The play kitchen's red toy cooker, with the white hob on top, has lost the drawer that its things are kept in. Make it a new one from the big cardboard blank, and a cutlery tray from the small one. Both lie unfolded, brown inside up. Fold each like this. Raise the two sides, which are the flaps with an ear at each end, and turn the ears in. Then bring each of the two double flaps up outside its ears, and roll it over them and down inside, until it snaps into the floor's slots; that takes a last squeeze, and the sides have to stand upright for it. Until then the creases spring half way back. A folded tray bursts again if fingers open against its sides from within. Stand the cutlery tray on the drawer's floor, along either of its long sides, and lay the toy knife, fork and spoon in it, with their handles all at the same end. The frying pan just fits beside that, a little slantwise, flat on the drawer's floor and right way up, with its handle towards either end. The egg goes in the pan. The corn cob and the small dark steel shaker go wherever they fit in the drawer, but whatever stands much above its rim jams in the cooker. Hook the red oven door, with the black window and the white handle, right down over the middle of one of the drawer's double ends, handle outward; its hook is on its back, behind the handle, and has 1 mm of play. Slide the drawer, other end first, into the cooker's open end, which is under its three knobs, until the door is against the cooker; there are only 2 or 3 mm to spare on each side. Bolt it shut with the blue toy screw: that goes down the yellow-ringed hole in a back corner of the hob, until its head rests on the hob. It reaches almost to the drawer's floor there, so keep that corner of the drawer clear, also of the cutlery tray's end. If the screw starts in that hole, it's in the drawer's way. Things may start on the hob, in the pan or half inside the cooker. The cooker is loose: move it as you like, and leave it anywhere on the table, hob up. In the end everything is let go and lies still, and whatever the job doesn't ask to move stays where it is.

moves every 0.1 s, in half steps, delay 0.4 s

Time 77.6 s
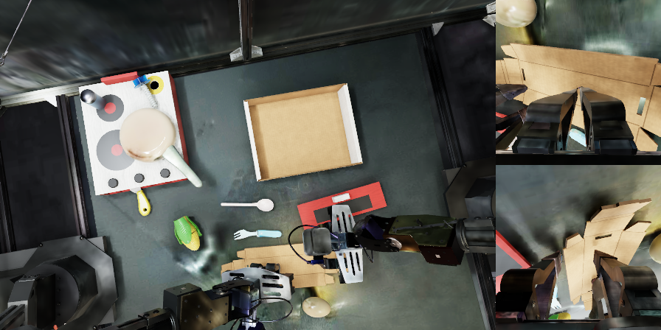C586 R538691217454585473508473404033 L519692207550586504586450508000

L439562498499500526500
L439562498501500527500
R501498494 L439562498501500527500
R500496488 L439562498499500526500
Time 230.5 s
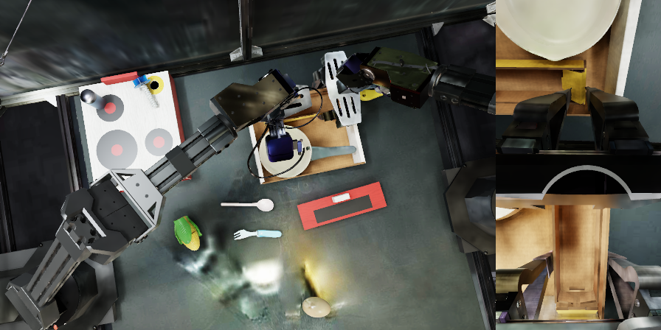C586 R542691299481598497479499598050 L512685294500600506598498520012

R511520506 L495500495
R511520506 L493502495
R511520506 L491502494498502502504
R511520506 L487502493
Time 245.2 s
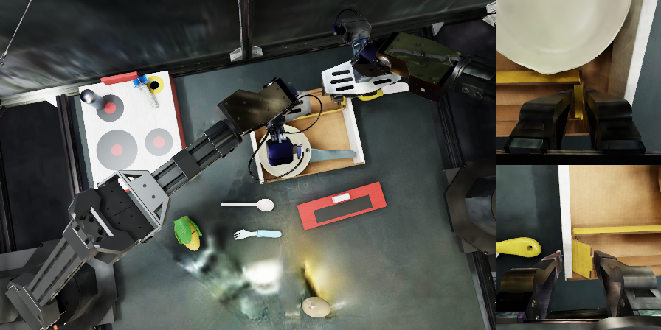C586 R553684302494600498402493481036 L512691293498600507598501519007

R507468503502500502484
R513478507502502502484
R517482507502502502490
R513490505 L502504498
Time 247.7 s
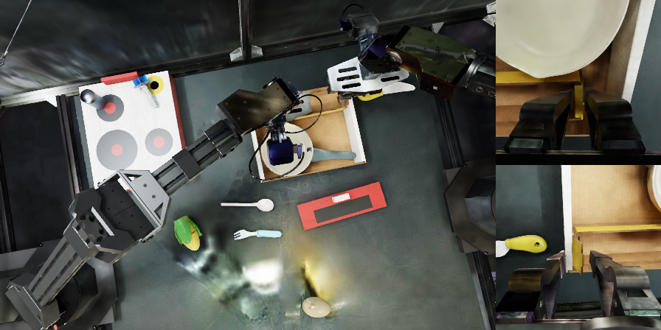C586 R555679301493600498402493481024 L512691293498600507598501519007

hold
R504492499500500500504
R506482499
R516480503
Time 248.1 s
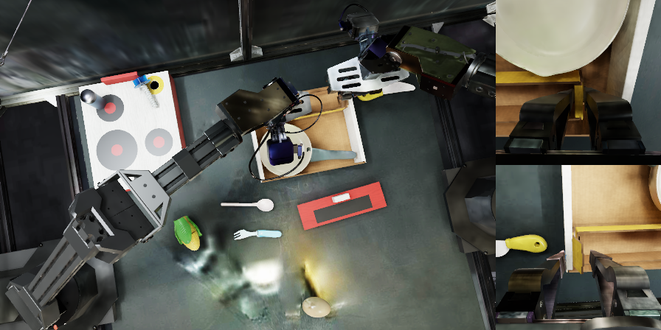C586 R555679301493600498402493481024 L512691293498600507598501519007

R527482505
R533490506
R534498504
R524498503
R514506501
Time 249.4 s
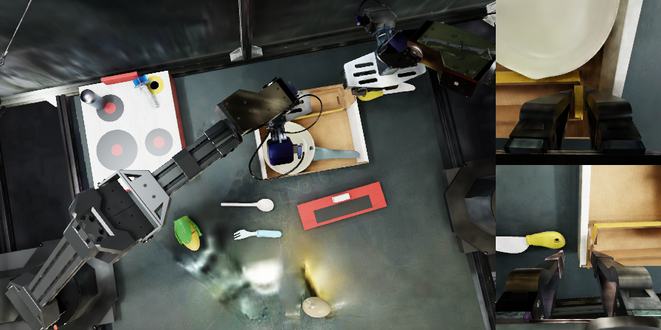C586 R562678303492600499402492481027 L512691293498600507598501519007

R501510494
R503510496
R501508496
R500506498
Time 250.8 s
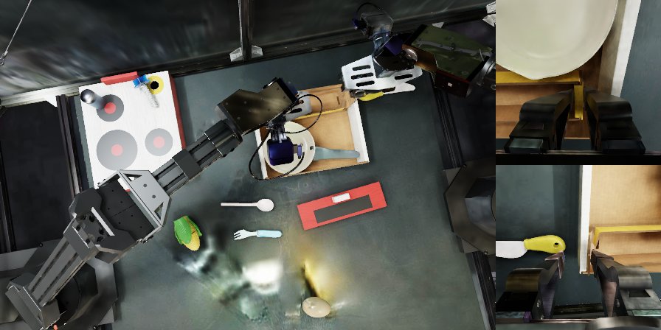C586 R562681303493600498402493481027 L512691293498600507598501519007

R474502499
R476502499
R476504497
R474506497
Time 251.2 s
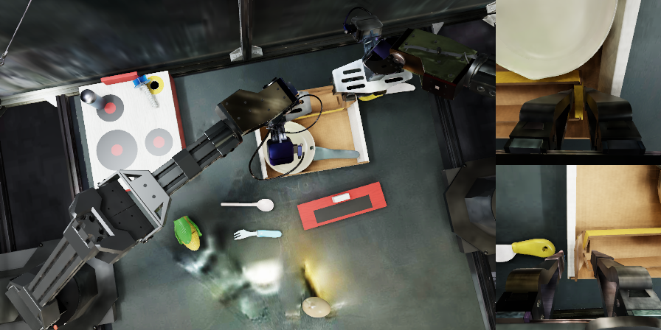C586 R558683302494600497402494481027 L512691293498600507598501519007

R476506497
R478508496
R480504496
R482500497
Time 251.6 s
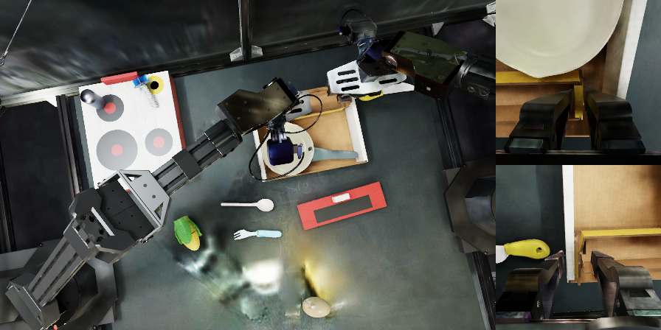C586 R556685302495600497402494481027 L512691293498600507598501519007

R484496497
R484494497
R486494497
R484494497
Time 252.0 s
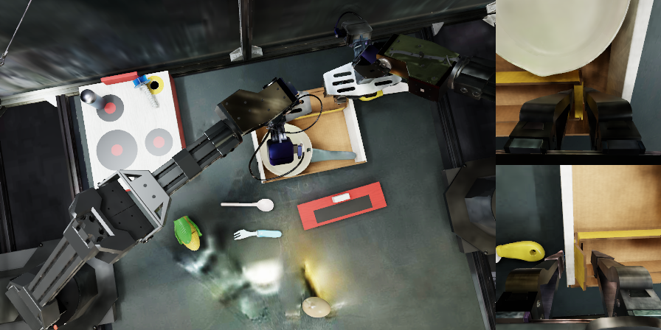C586 R555687302494600498402494481028 L512691293498600507598501519007

R486494497
R490494498
R492496498
R494498497
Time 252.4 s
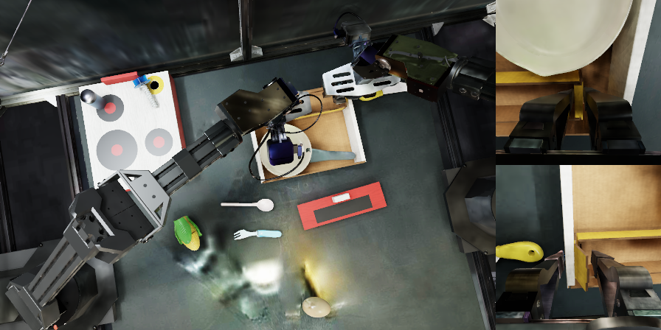C586 R555687302494600498402494482028 L512691293498600507598501519007

R494496497
R494498497
R494498497
R492498500500498500512
R491498502500498500512
R496498501500500500507
R500498502
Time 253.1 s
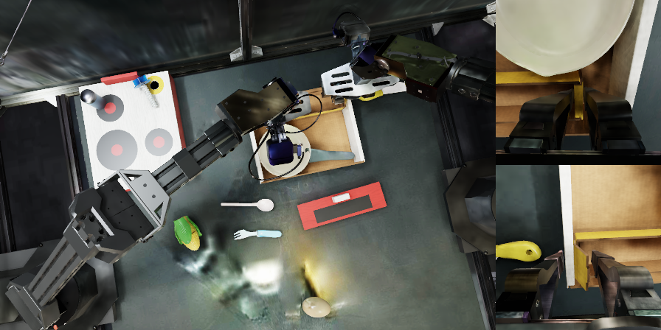C586 R554687302494600498402494482029 L512691293498600507598501519007

R502482502
R502466502
R504452503
R506444503
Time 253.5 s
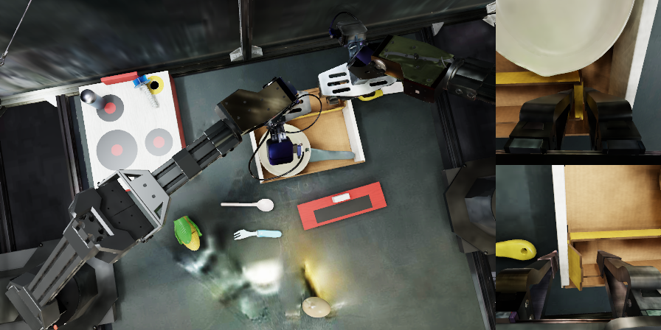C586 R552686302494600498402493481041 L512691293498600507598501519007

R506456503 L498504498
R505472505 L498506498
R505484505 L498506498
R503486505 L497508495
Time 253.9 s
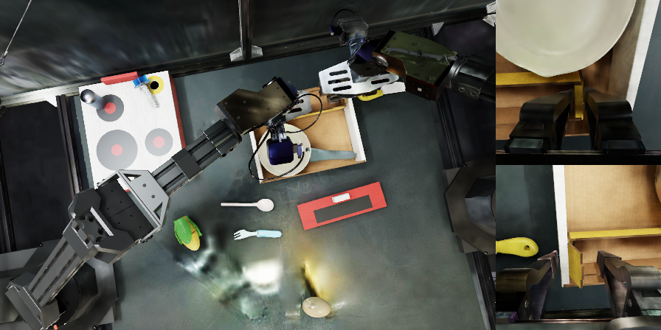C586 R552683301495600497402494481041 L512690294498600507598500519007

R505488505 L496506497
R503486505 L498506498
R505490505 L496506497
R505494505 L497508495
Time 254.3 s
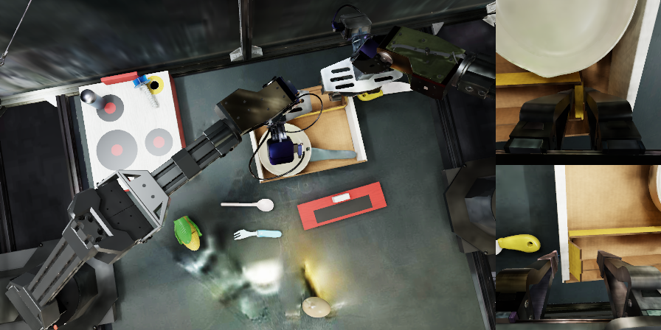C586 R552680301495600497402494481041 L512690294499600507598500519007

R505498505 L496506497
R504502503 L496506497
R504502503 L496506497
R504502503 L496506497
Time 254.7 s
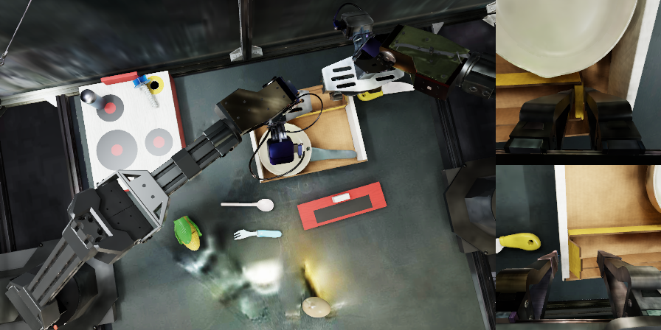C586 R552678301494600498402493481041 L512690294499600508598500519007

R504502503 L498504498
R504502503 L498504498
R504502503 L498504498
L498504498
hold
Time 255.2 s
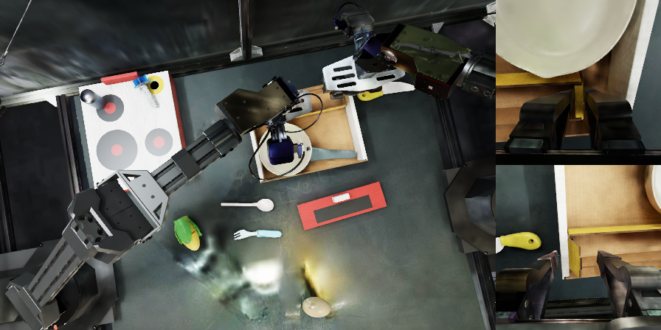C586 R552678302494600498402493481041 L512690294499600508598500519007

hold
hold
hold
hold
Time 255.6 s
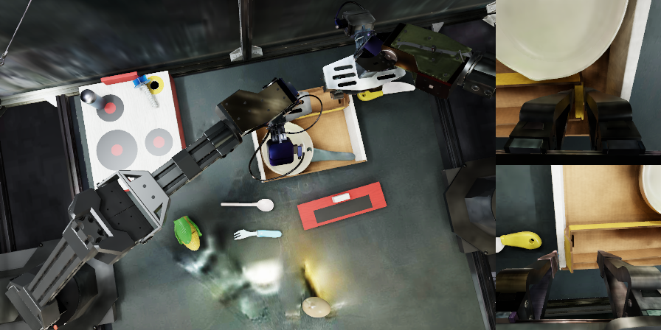C586 R553678302493600498402493481041 L512691293498600507598500519007

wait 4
R514498503500500500487
R524494503500500500487
R539494508500500500492
R545496511
R533498508
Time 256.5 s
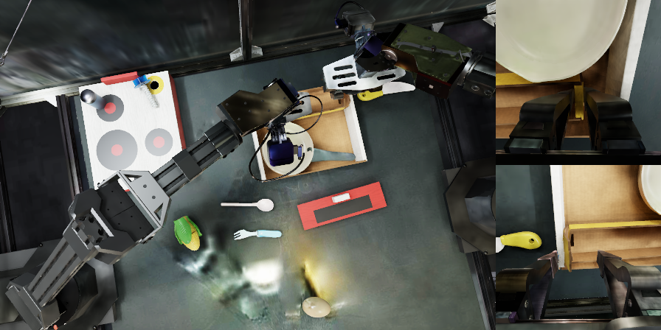C586 R553678302493600498402493481039 L512691293498600507598501519007

R527500507
R526502505
R518504501
R512510502
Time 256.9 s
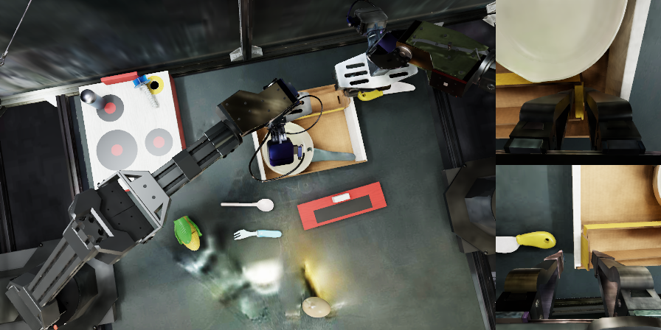C586 R559677303494600498402493481029 L512691293498600507598501519007

R504514501
R504518501
R504516501
R502520498
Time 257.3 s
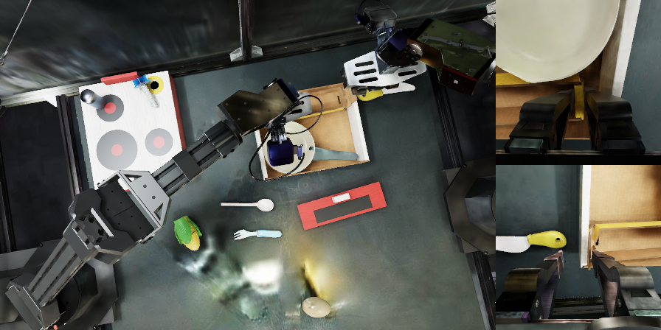C586 R562677304493600498402493481029 L512691293498600507598501519007

R504524499
R505526497
R505520497
R504516499
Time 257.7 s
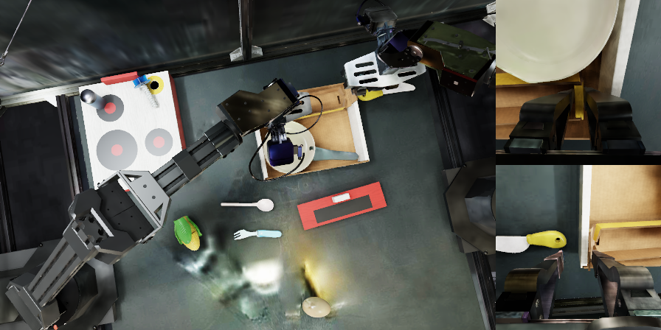C586 R562679304492600499402492481029 L512691293498600507598501519007

R505514497
R504514499
R505514497
R504512499
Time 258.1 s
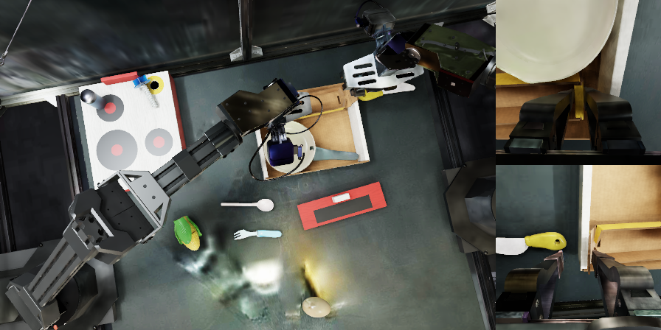C586 R562680304492600500402492481029 L512691293498600507598501519007

R502508498
R502506498
hold
hold
hold
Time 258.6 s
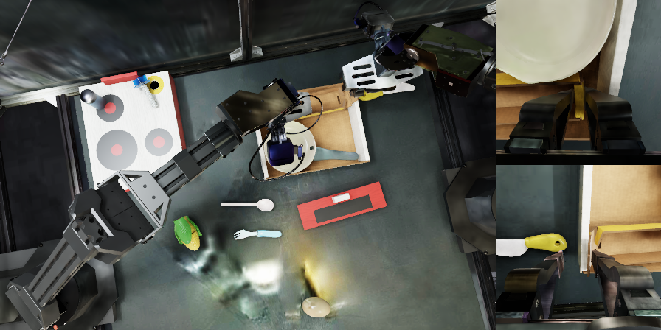C586 R562681304493600499402493481029 L512691293498600507598501519007

hold
R492500498
R482502497
R474502495
R468498496
R468500496
R474504497
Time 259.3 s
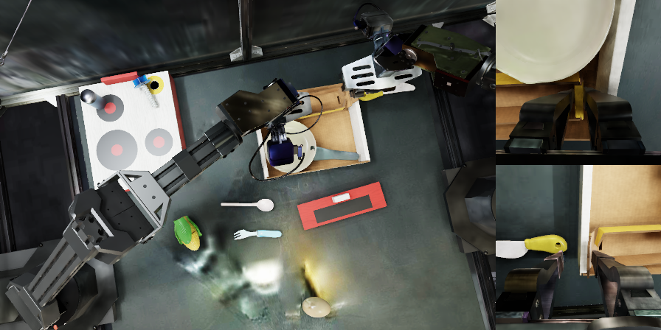C586 R562682303493600498402493481029 L512691293498600507598501519007

R476506499
R477506502
R477504502
R477502502
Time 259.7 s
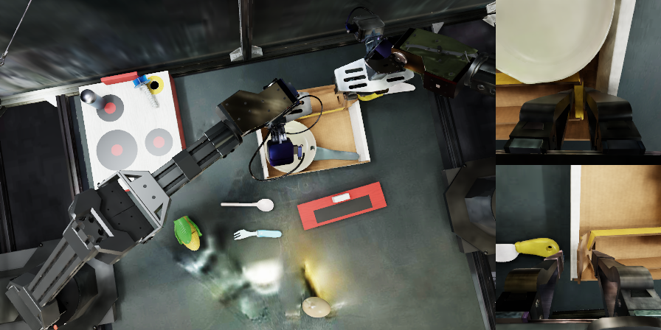C586 R559684302494600497402494481029 L512691293498600507598501519007

R476502499
R476502499
R478498498
R480494498
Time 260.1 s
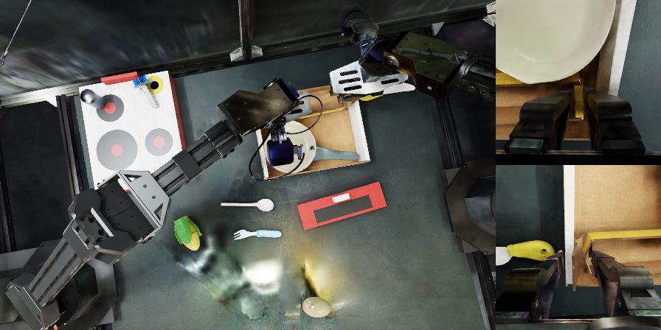C586 R558687302495600497402494481029 L512691293498600507598501519007

R480492498
R482492499
R482492499
R482492499
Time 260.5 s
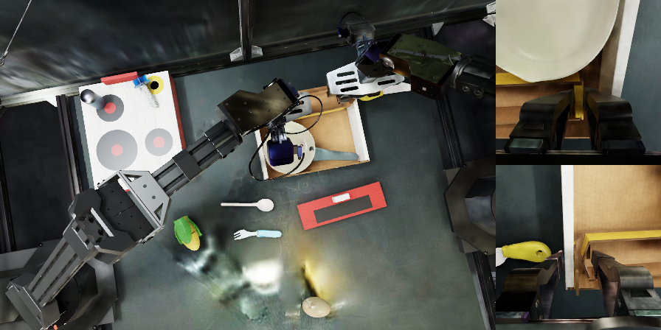C586 R557688302495600497402495481029 L512691293498600507598501519007

R486494499
R490494500
R496496501
hold
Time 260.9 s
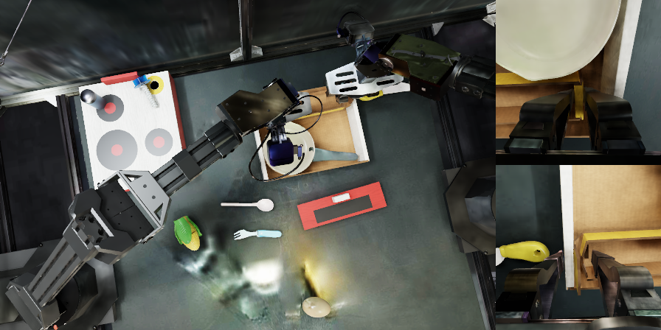C586 R556688302495600498402494481029 L512691293498600507598501519007

hold
hold
hold
hold
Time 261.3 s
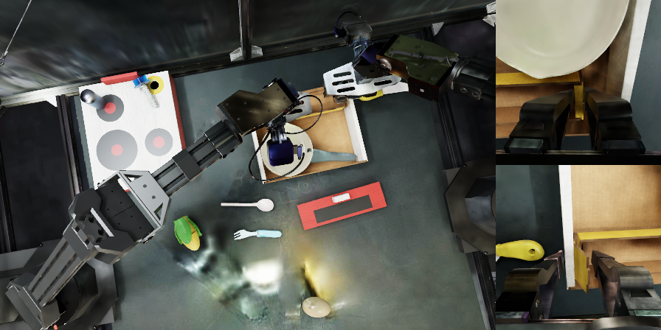C586 R555687302494600498402494481029 L512691293498600507598501519007

R498486500
R498472500
R498454500
R502440500
R516450503
R527464505
R527480507
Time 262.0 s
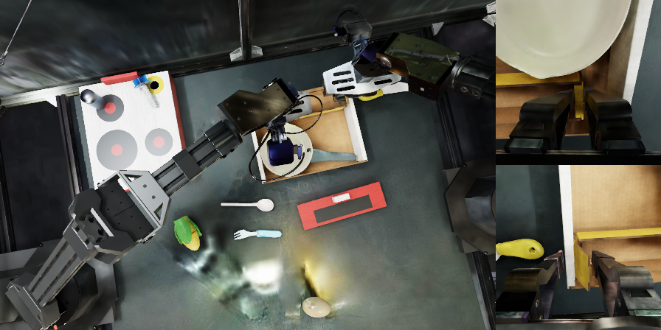C586 R555685302494600498402494481029 L512691293498600507598500519007

R535494509
R539502510
R539500510
R531506508
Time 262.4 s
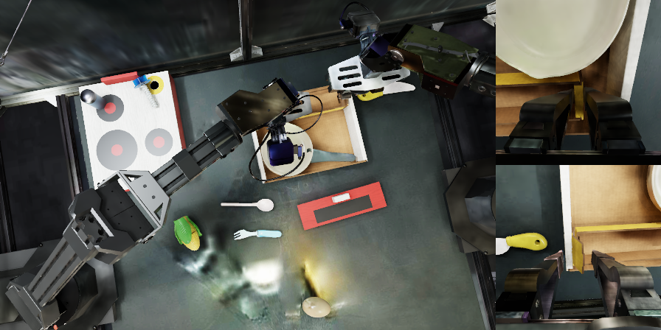C586 R555678302493600498402492481029 L512691293498600507598500519007

R522512504
R518516503
R516514503
R516516503
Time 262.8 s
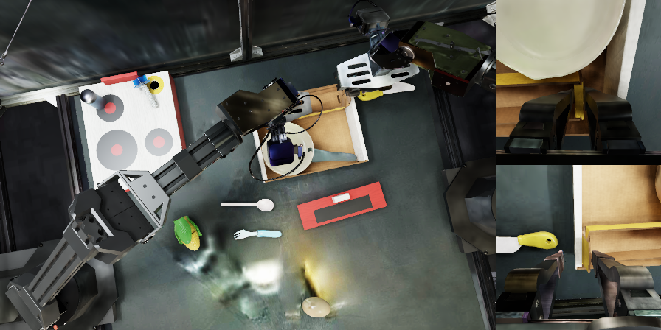C586 R559678303493600498402493481029 L512691293498600507598500519007

R518522501
R516518501
R516516501
R516514501
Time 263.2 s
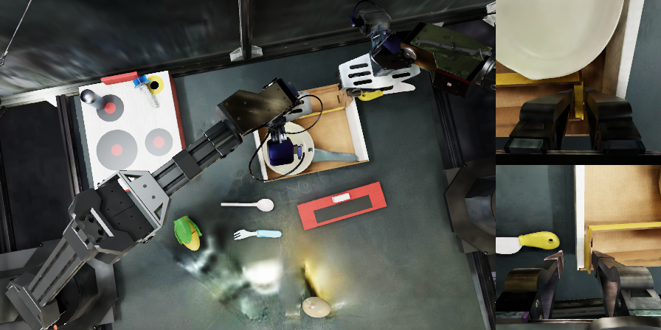C586 R559679303492600499402492481029 L512691293498600507598500519007

R516512501
R516512501
R516512501
R514510501
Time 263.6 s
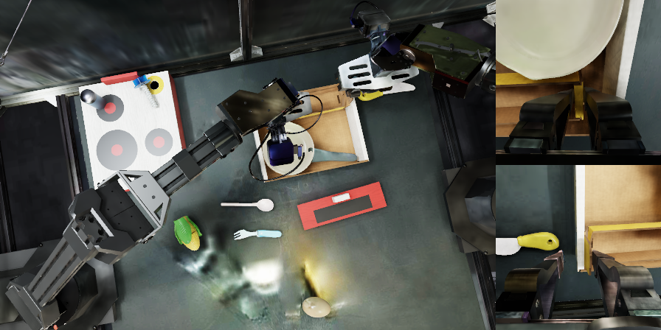C586 R559680303492600499402492481029 L512691293498600507598500519007

R508504502
R504502499
hold
hold
hold
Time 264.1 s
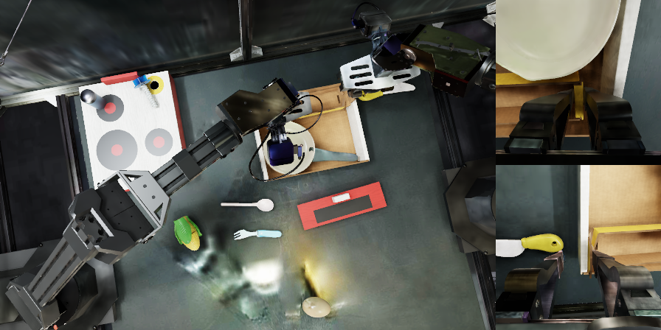C586 R561681303493600498402493481029 L512691293498600507598500519007

hold
R500504500
R500506502
R500510500
R500510502
R500510500
R500512502
R500512502
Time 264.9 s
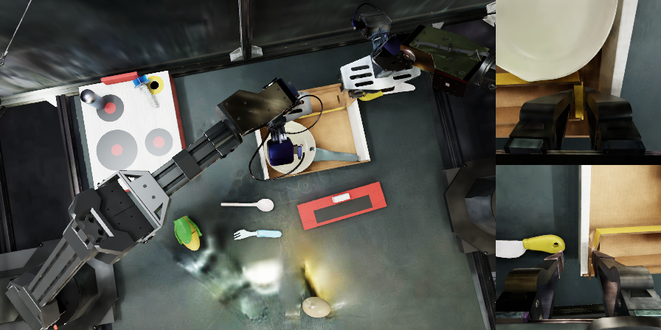C586 R562682303493600498402493481029 L512691293498600507598500519007

R498510502
R500510502
R500510500
R498508500
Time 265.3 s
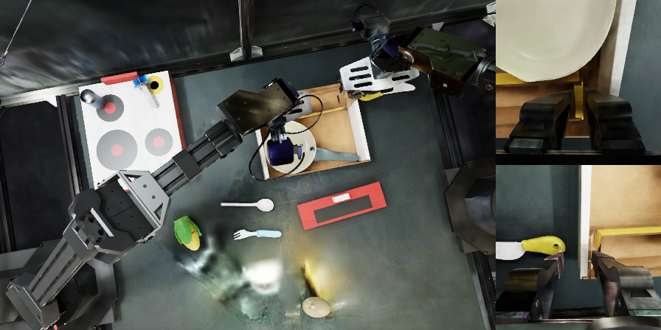C586 R562683303493600498402493481029 L512691293498600507598500519007

R498506500
hold
hold
hold
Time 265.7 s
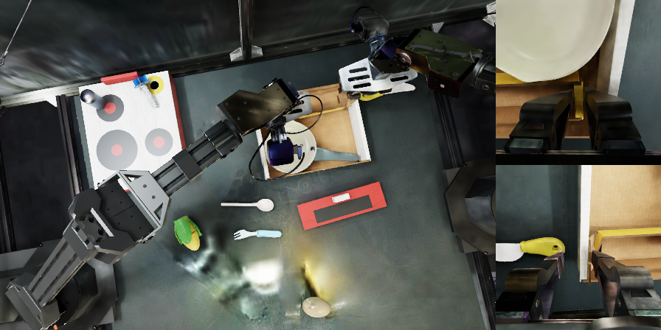C586 R562685303493600498402493481029 L512691293498600507598500519007

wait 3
R488500498
R476498495
R476492495500500500505 L500502502499500506493
R478486496500498502505 L500502500497500514493
R486464497502498502511 L502502502498500512493
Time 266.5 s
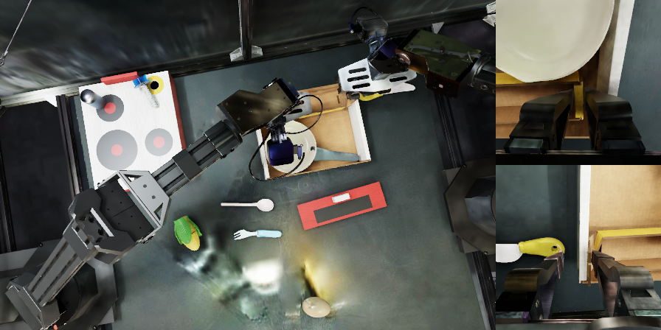C586 R561686303493600498402493481029 L512691293498600507598500519007

R494442501502500502508
R495428503
R495424505
R511442508
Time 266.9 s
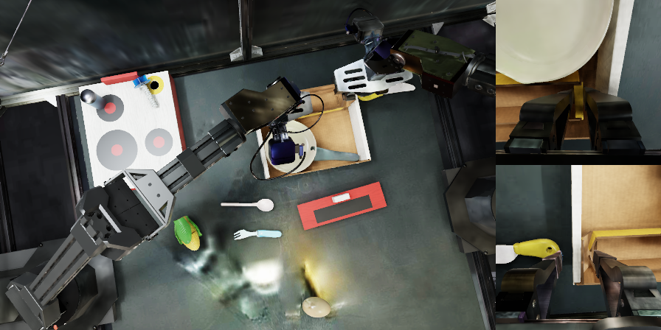C586 R560685303494600497402494481034 L512691293494600506598505519007

R524462513
R538478515
R546490513
R531492508
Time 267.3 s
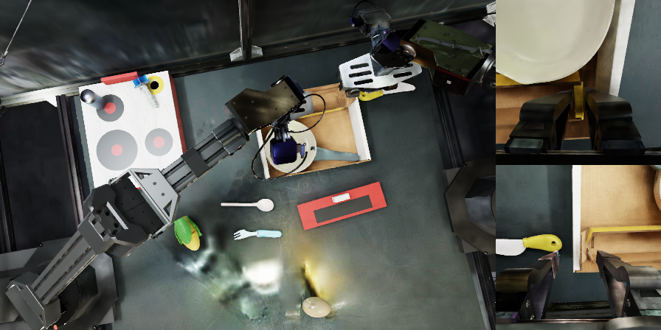C586 R560677302494600497402494481039 L512691293492600505598507519007

R514504503
R502514500
R498518500
R498512500
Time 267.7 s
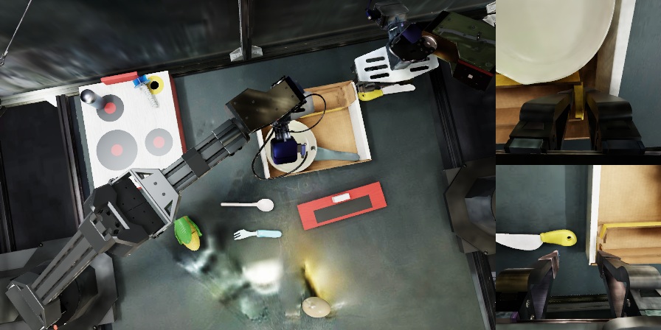C586 R567675304494600497402493481039 L512691293492600506598507519007

R498514498
R498516498
R498518500
R498518500
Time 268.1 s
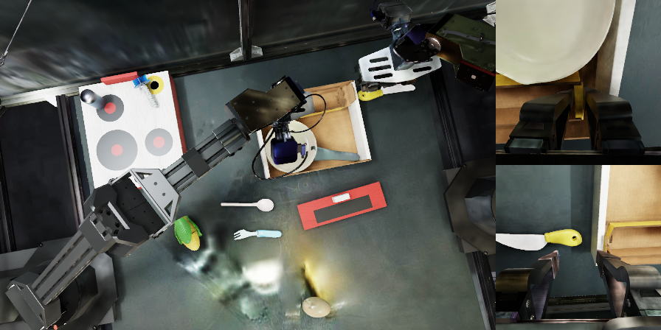C586 R568677305493600498402493481039 L512691293492600506598507519007

R498518498
R498512498
R498508500
R498504500
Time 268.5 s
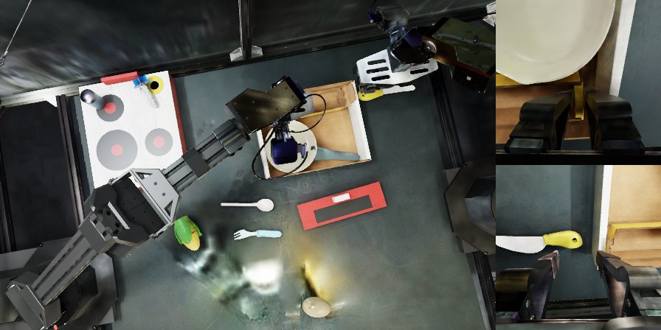C586 R568679305493600498402493481039 L512691293492600506598507519007

hold
hold
hold
hold
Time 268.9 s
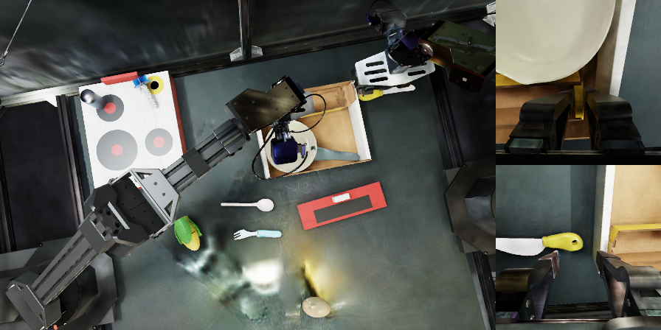C586 R568681305493600498402493481039 L512691293492600506598507519007

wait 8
R493502497
R484504497
R474502495
R467504494
R463510491
R460516488
R466520487
R472520488
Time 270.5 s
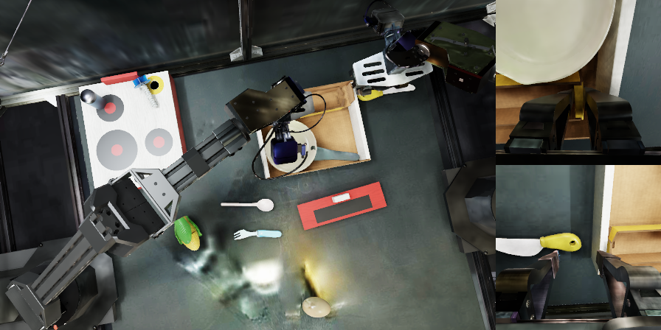C586 R567682305493600498402493481039 L512691293492599506598507519007

R472508497
R472506499
R472508499
R474510499
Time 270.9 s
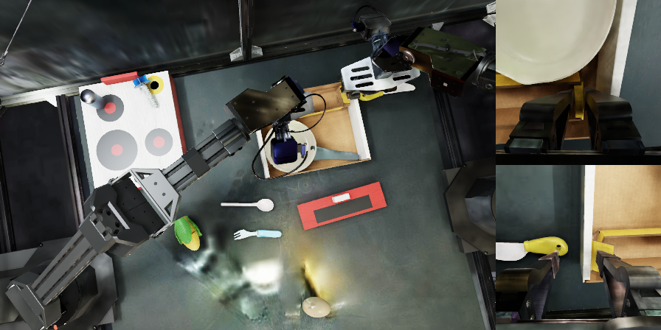C586 R562684303494600498402493481039 L512691293492599506598507519007

R480510500
R482510497500500500494
R482508497500500498494
R486506497
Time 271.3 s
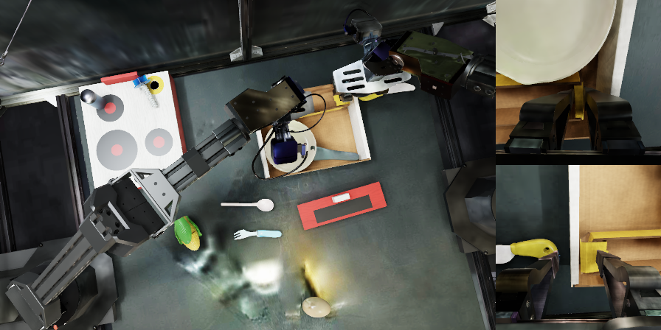C586 R559686303493600498402493481039 L512691293492599506598507519007

R482506497500500500492
R478508496500500500492
R477508493500500502493
R479506494
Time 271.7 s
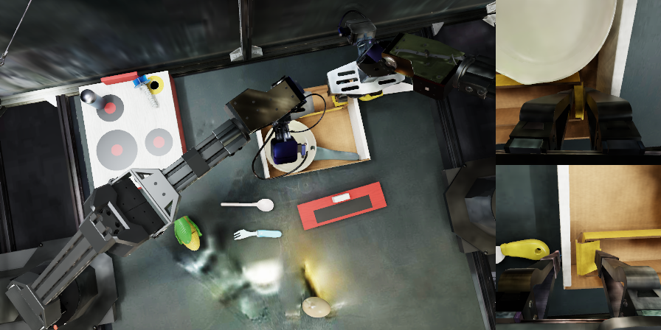C586 R557687303494600498402493481036 L512691293492599506598507519007

R479504492
R479502492
R479502492502500502507
R479502492
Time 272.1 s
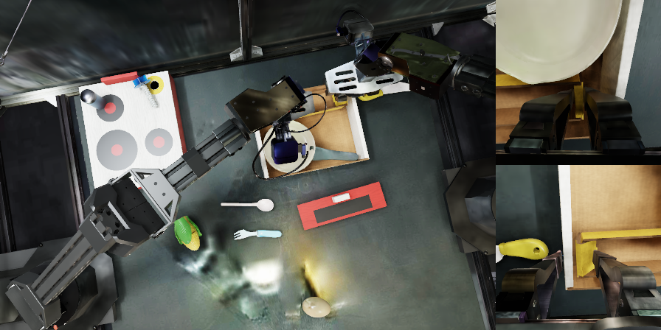C586 R556688303495600498402494481032 L512691293492600506598506519007

R481504492
R481502492
R481502492
R481502492
R481502492
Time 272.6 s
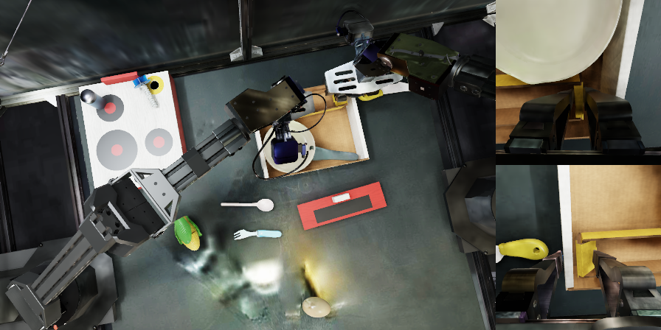C586 R556688303495600498402495482031 L512691293492600506598506519007

R479496492 L498498502
R479490492
R479488492
R479490492
R477490493
R477490493
R479492494
R479490494
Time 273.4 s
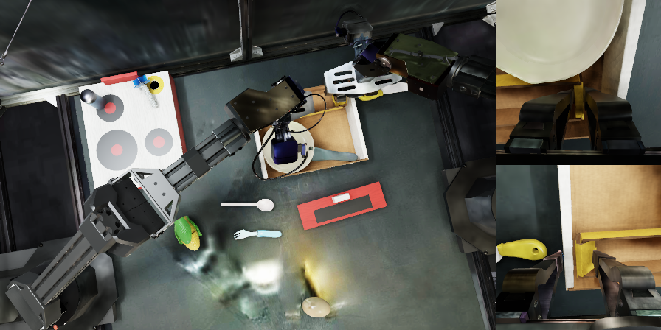C586 R556688303495600498402495482031 L512691293492600506598507519007

R479490494
R479490494
R485494495
R487494495
R491496496
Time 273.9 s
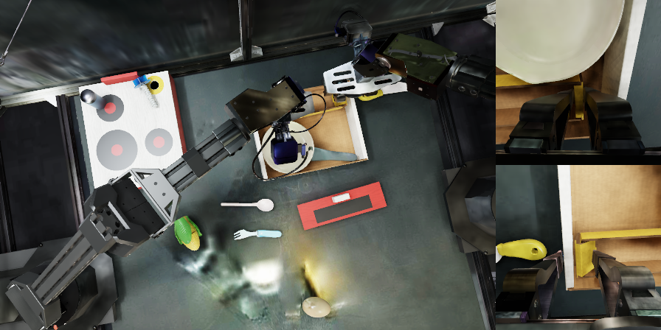C586 R555688303495600498402495482030 L512691293492599505598507519007

R494496499
R494498499
R494498499
R498508498
